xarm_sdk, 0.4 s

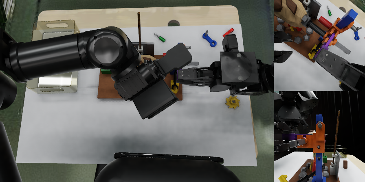R 375 -79 167, 1 100 0, 0 0 -100, 14. L 349 3 136, 22 -19 -96, -84 -54 -9, 20. Camera 137 8 821, 29 6 -96, 1 -100 -6
right.set_servo_cartesian([374.8, -78.5, 166.8, -90.0, 0.2, -0.4])
right.set_gripper_position(116)
left.set_servo_cartesian([349.1, 2.8, 135.7, -174.9, -15.9, -58.6])
left.set_gripper_position(164)

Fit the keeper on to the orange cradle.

right.set_servo_cartesian([386.3, -78.3, 167.4, -89.9, 0.1, -0.5])
right.set_gripper_position(0)
left.set_servo_cartesian([349.0, 3.0, 135.4, -174.9, -15.9, -58.6])
left.set_gripper_position(172)
